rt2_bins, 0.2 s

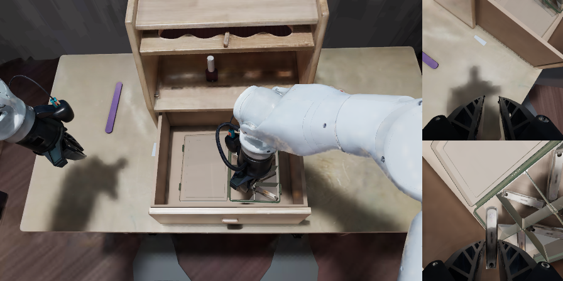R 351 -66 107, -31 10 -94, 71 -63 -30, 13. L 396 327 216, 1 -29 -96, -81 -57 16, 18. Camera 150 -9 867, 39 5 -92, 2 -100 -5

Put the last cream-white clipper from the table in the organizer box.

0 127 128 118 130 128 130 255 128 128 128 128 128 128 202
